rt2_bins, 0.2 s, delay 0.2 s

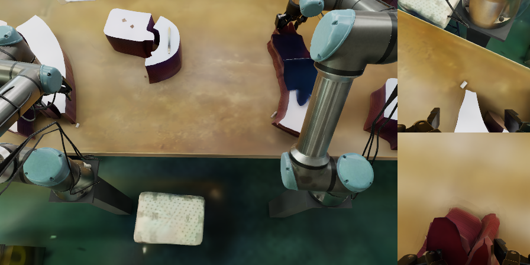R 681 -376 64, 0 0 -100, 27 -96 0, 69. L 266 533 126, -19 -9 -98, -43 90 0, 88. Camera -220 -11 1075, 37 2 -93, 2 -100 -1

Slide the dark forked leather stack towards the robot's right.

0 127 129 128 128 128 128 0 125 127 113 128 128 128 0
